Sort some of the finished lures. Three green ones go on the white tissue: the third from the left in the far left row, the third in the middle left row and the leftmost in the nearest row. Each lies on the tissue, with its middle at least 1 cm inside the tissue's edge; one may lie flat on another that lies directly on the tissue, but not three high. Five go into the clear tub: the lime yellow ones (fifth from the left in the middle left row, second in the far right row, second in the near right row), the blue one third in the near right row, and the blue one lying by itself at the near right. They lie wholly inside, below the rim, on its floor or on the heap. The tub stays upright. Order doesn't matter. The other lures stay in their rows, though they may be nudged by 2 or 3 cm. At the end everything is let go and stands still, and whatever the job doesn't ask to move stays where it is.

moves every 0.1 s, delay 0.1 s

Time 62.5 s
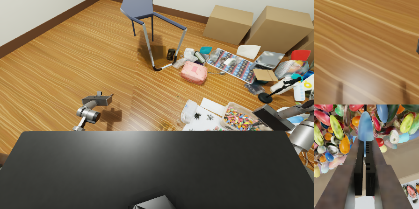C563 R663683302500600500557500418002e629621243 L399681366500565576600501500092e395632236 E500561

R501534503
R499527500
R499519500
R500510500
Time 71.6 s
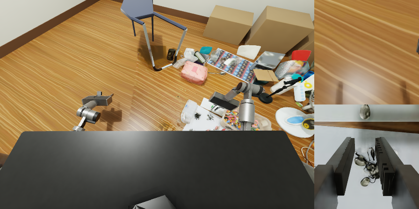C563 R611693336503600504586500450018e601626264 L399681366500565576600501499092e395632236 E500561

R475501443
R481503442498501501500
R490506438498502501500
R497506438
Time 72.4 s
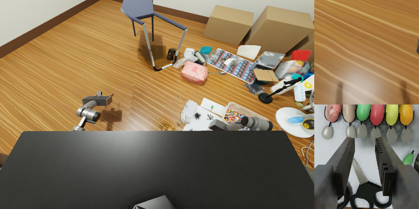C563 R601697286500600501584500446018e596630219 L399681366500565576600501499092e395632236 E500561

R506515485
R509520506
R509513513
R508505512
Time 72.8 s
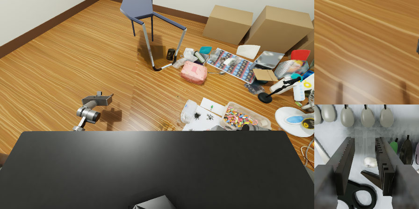C563 R605703282500600500584500446018e596628212 L399681366500565576600501499092e395632236 E500561

R504502507
R501501502
hold
hold
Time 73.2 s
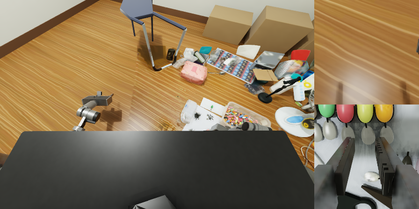C563 R606703284501600501584500446018e597629214 L399681366500565576600501499092e395632236 E500561

R500504501
R500507501
R501508502500499500500
R502508503
R504505506
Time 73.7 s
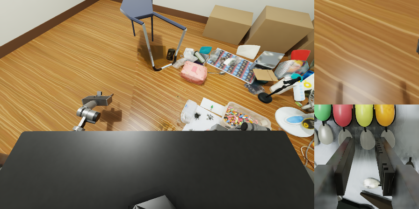C563 R606707285500600501584500446018e597629215 L399681366500565576600501499092e395632236 E500561

R505501508
R505500509
R505500508
R503500504
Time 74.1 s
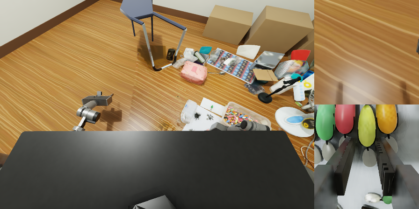C563 R608707288500600501585500447018e598630218 L399681366500565576600501499092e395632236 E500561

hold
hold
hold
R500501500500499501491
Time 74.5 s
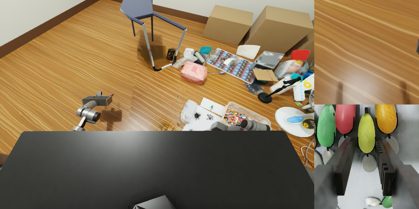C563 R609707289501600501585500447018e599630219 L399681366500565576600501499092e395632236 E500561

R500501500500499500491
hold
hold
hold
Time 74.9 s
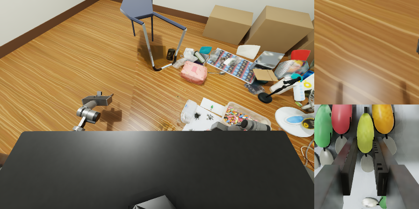C563 R609707289501600501585500447012e599630219 L399681366500565576600501499092e395632236 E500561

R500500500500500501506
hold
hold
hold
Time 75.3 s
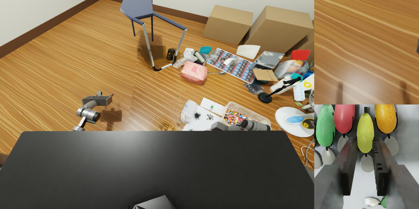C563 R609707289500600501585501447012e599630219 L399681366500565576600501499092e395632236 E500561

R500494500
R500488500
R503475503
R507465505
R516458511
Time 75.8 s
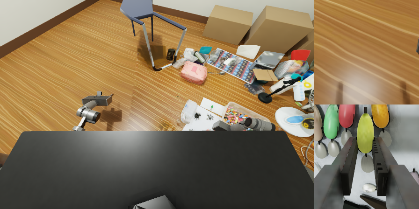C563 R610699289500600500585500447012e601630221 L399681366500565576600501499092e395632236 E500561

R523452516500501499500
R530454523
R534460528
R540477535
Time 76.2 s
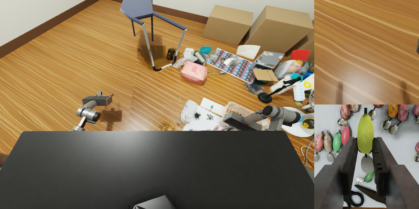C563 R622678298501600500585500447012e611629236 L399681366500565576600501499092e395632236 E500561

R545492540
R540501537
R537506533
R524517522
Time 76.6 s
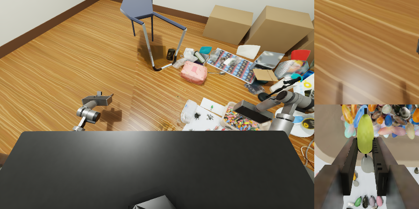C563 R637677312500600500584500446012e619625249 L399681366500565576600501499092e395632236 E500561

R513527512
R505532504
R501534501
R499526499
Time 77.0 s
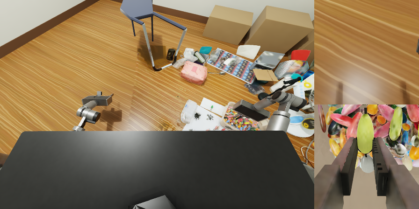C563 R643690317501600501584500446012e620624252 L399681366500565576600501499092e395632236 E500561

R499516500
R499508500
R499502500
hold
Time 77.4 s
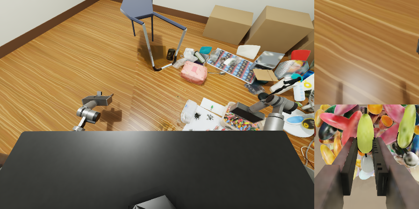C563 R643695317501600501584500446012e619625251 L399681366500565576600501499092e395632236 E500561

hold
R500500500500501500514
R500500500500501500505
R500493500
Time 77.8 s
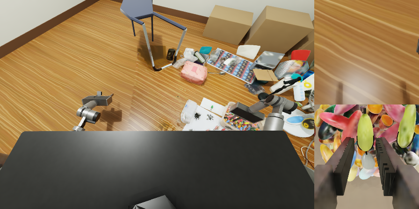C563 R643695316501600500584500446021e619625251 L399681366500565576600501499092e395632236 E500561

R500486500
R499470499
R499456497
R486468477500505500500
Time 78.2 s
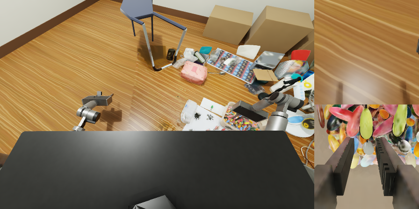C563 R642683315501600500584499446018e618625249 L399681366500565576600501499092e395632236 E500561

R473482459500509500500
R462497452500509500500
R457507452500509500500
R450519462499508501500
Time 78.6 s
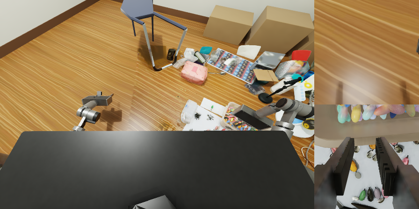C563 R630679300501600501577500436018e613628238 L399681366500565576600501499092e395632236 E500561

R446526474500507501500
R442529480500506500500
R443530482499506500500
R451527486500505501500
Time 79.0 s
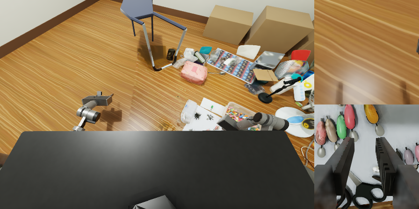C563 R604691288501600500569499427018e595631222 L399681366500565576600501499092e395632236 E500561

R459524488500504501500
R482524498
R502526507
R511516511
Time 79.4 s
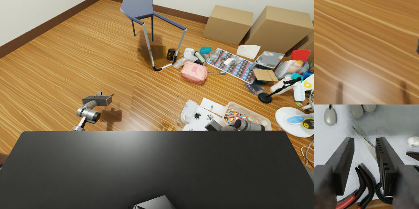C563 R594701286500600500567500425018e586630217 L399681366500565576600501499092e395632236 E500561

R511505511
R507501507
R502501502
hold
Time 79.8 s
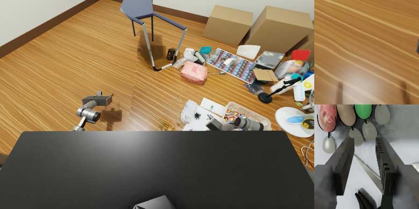C563 R598703289500600500567500425018e588631221 L399681366500565576600501499092e395632236 E500561

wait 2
R501504501500499499500
R501508501500497499500
R502508502501497500500
R504507504501498500500
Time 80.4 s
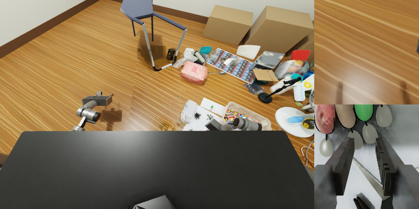C563 R598706290501600500568500427018e588631221 L399681366500565576600501499092e395632236 E500561

R506504506
R507500507
R508500507
R507500507
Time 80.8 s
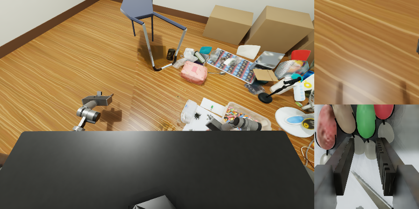C563 R601707292501600501570500428018e590631222 L399681366500565576600501499092e395632236 E500561

R504500505
hold
hold
hold
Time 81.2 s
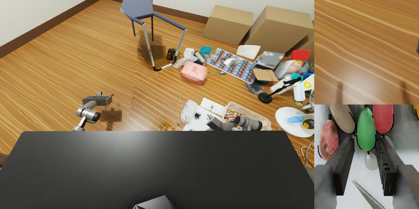C563 R602707294501600501570500428018e591631224 L399681366500565576600501499092e395632236 E500561

R500500500500500500491
R500500500500500500491
hold
hold
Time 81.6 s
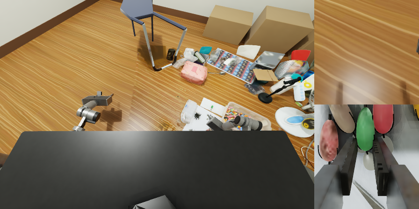C563 R602707294501600501570500428013e591631224 L399681366500565576600501499092e395632236 E500561

hold
R500500500500500500506
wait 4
R500493500
R500486500
R499476506500498499500
R497467512500496499500
R493478533502487498500
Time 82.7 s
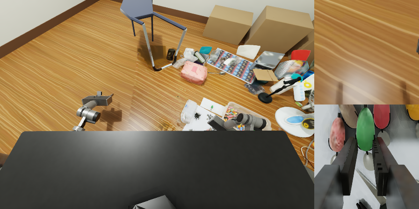C563 R602699295501600501571500429013e591632227 L399681366500565576600501499092e395632236 E500561

R488491553504479497500
R494497562504483497500
R502499564503489498500
R507499565502494499500
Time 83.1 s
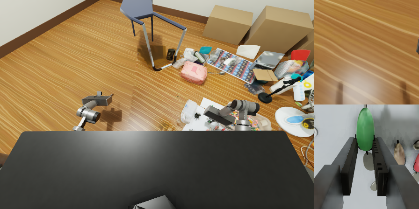C563 R598695317504600505586500448013e593631244 L399681366500565576600501499092e395632236 E500561

R511500566
R511500561
R510499558
R508503545
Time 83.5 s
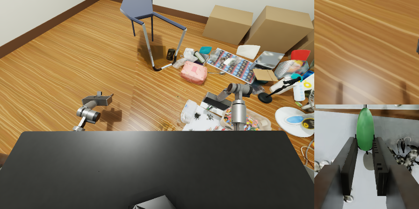C563 R603696346504600506587500451013e595624270 L399681366500565576600501499092e395632236 E500561

R506506533
R504515520
R502523511
R501522504
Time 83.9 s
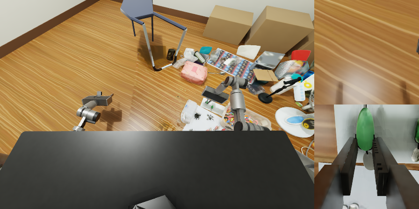C563 R604701356504600507587500452013e596618280 L399681366500565576600501499092e395632236 E500561

R501517502
R500509500
hold
hold
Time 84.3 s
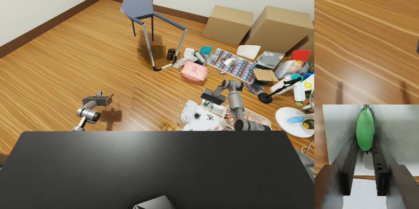C563 R605707356504600506588500452013e597617282 L399681366500565576600501499092e395632236 E500561

hold
R500500500500500500524
R500500500500500500524
R500494500500500500515
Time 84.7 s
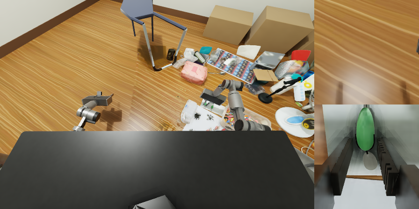C563 R605707356504600506588499452027e597617282 L399681366500565576600501499092e395632236 E500561

R500488500
R500476494
R498465489
R495478473499489500500
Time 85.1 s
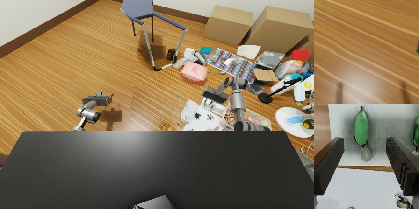C563 R605698355505600507587499451036e597619279 L399681366500565576600501499092e395632236 E500561

R493492458498478500500
R493499444497475500500
R492498440498475500500
R494500438497475500500
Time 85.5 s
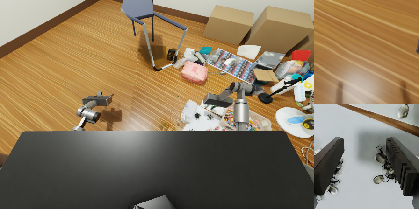C563 R601693334502600506599499485036e599627261 L399681366500565576600501499092e395632236 E500561

R496500438497475500500
R501500437498477500500
R505500439498479500500
R509500437498480500500
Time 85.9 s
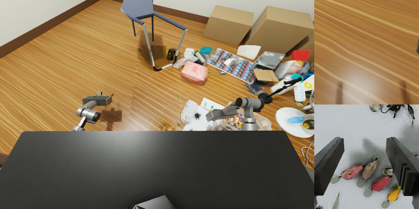C563 R601693311501600504599499517036e606630241 L399681366500565576600501499092e395632236 E500561

R511500438498481499500
R511501442498482499500
R510501448499482500500
R508504460499487500500
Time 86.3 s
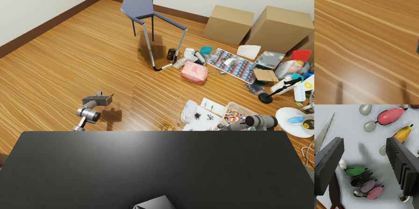C563 R605693286501600501589499545036e615627218 L399681366500565576600501499092e395632236 E500561

R506508472499491500500
R503517483499495500500
R502524489
R501521494
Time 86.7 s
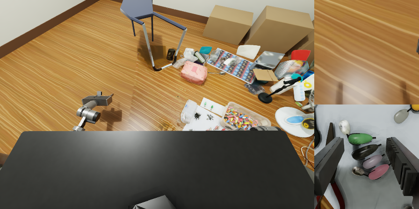C563 R607698276501600501584499555036e619622207 L399681366500565576600501499092e395632236 E500561

R500516498
R500508500
hold
hold
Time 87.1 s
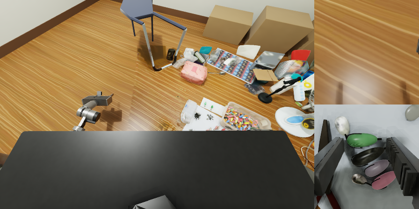C563 R607703274501600500584500555036e618621205 L399681366500565576600501499092e395632236 E500561

hold
R499502500500498500500
R499503501501496500500
R498503501501495500500
R499502501
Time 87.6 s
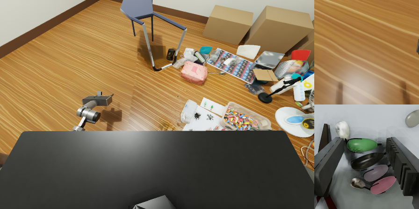C563 R607704275501600501581499558036e618621205 L399681366500565576600501499092e395632236 E500561

R500503501
R500504500
R500504500
R500503500
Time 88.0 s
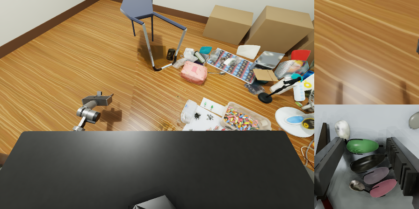C563 R607705275501600501580499560036e619621205 L399681366500565576600501499092e395632236 E500561

R500503500
R500504500
R500504500
R499502500
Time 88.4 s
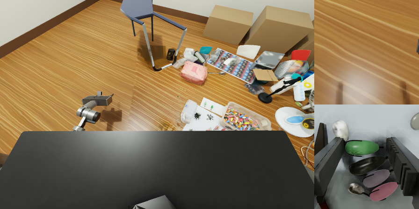C563 R607707275501600501580499560036e618621205 L399681366500565576600501499092e395632236 E500561

hold
hold
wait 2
R501501500500499500487
R500501500500499500487
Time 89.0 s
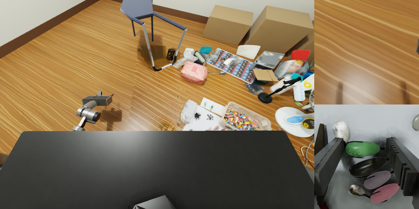C563 R607707275501600501580499560033e618621205 L399681366500565576600501499092e395632236 E500561

R500500500500500500493
R500500500500500500495
hold
hold
R500500500500500500506
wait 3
R500494500
R500488500
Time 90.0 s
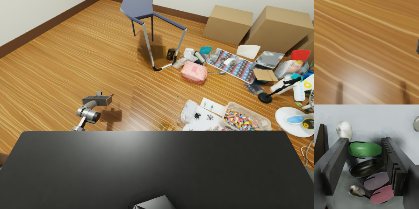C563 R606707275501600501580499560027e618621206 L399681366500565576600501499092e395632236 E500561

R499476504
R499466508
R494477527501492499500
R490491544502484499500
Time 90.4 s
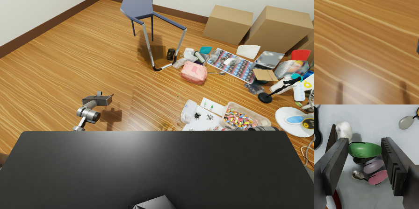C563 R606697278501600501578499562027e620622210 L399681366500565576600501499092e395632236 E500561

R488496554502483499500
R486498559502483498500
R490498563502482498500
R493498563502482498500
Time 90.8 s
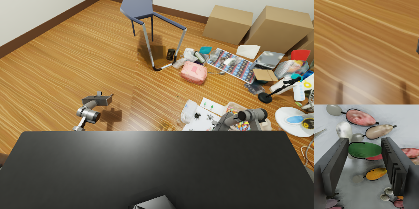C563 R600695301502600504559495580027e618627232 L399681366500565576600501499092e395632236 E500561

R502498563502491499500
R510499562
R515499559
R518500560
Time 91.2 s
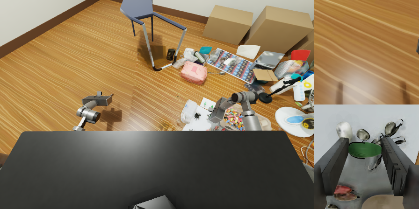C563 R604695330503600505549494587027e615625257 L399681366500565576600501499092e395632236 E500561

R518500555
R516499550
R512504538
R509508528
